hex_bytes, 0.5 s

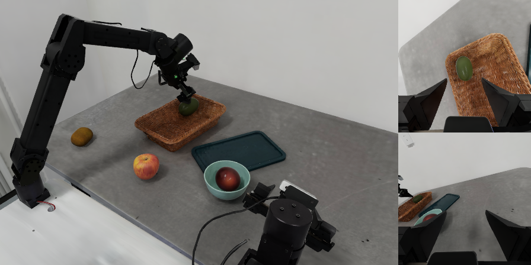R 189 460 400, 42 26 87, 84 26 -48, 87. L -62 471 900, 23 87 43, 50 28 -82, 77. Camera 585, 0 58 82, 100 1 0

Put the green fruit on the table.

800800800800800800000803807AC97F67F68261FA
